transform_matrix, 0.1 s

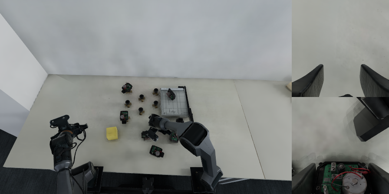R 296 -85 -12, 26 -24 -94, 66 75 -1, 64. L 197 386 171, 58 28 -77, 44 -90 0, 45. Camera -94 -2 937, 54 2 -84, 4 -100 0
right matrix: -0.709 0.656 0.259 0.296 0.613 0.754 -0.236 -0.085 -0.350 -0.008 -0.937 -0.012; gripper: 0.064
left matrix: 0.690 0.437 0.577 0.197 0.333 -0.899 0.283 0.386 0.643 -0.003 -0.766 0.171; gripper: 0.045

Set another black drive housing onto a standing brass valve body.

right matrix: -0.684 0.702 0.198 0.292 0.673 0.712 -0.199 -0.084 -0.281 -0.003 -0.960 0.017; gripper: 0.051
left matrix: 0.689 0.437 0.578 0.197 0.334 -0.899 0.282 0.386 0.643 -0.002 -0.766 0.171
